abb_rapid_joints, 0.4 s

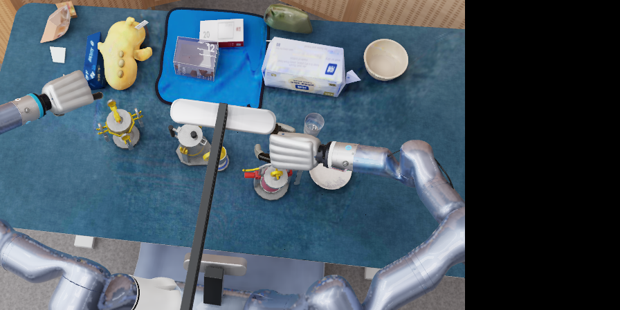R joints 45 -49 35 -90 21 -54 190, 379 -117 274, 36 7 -93, -20 98 0, 102, tips -21 68 139, -27 163 136, -27 82 75, -44 82 67, -61 88 57. L joints -20 -74 -87 -48 43 -66 118, 458 392 198, -14 -10 -98, 57 -82 0, 79, tips 40 77 130, 55 148 137, 54 83 87, 90 89 99, 80 91 59. Camera -82 -48 1505, 32 3 -95, 11 -99 0
T_ROB_R: MoveAbsJ [44.5,-49.1,34.7,-89.8,20.9,-54.4,190.2], vmax, fine, tool0;
T_ROB_R: g_MoveTo 102.5;
T_ROB_R: Set_thumb [-21.5,68.0,138.9];
T_ROB_R: Set_index [-26.7,162.8,136.2];
T_ROB_R: Set_middle [-27.0,81.7,74.6];
T_ROB_R: Set_ring [-44.1,82.4,67.5];
T_ROB_R: Set_little [-60.5,87.9,56.7];
T_ROB_L: MoveAbsJ [-20.3,-74.1,-86.9,-48.2,42.8,-66.2,117.9], vmax, fine, tool0;
T_ROB_L: g_MoveTo 79.4;
T_ROB_L: Set_thumb [40.5,76.7,129.5];
T_ROB_L: Set_index [55.2,148.5,136.6];
T_ROB_L: Set_middle [54.2,82.8,86.8];
T_ROB_L: Set_ring [90.1,89.1,99.4];
T_ROB_L: Set_little [80.3,90.8,58.9];

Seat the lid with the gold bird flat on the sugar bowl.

T_ROB_R: MoveAbsJ [44.6,-49.1,34.6,-89.8,20.9,-54.5,190.2], vmax, fine, tool0;
T_ROB_R: g_MoveTo 104.2;
T_ROB_R: Set_thumb [-21.5,68.3,138.8];
T_ROB_R: Set_index [-26.8,162.6,136.3];
T_ROB_L: MoveAbsJ [-21.8,-74.1,-87.2,-43.3,42.4,-69.5,120.1], vmax, fine, tool0;
T_ROB_L: g_MoveTo 97.2;
T_ROB_L: Set_thumb [41.5,73.0,131.5];
T_ROB_L: Set_index [54.1,152.6,136.3];
T_ROB_L: Set_middle [54.2,82.8,86.7];
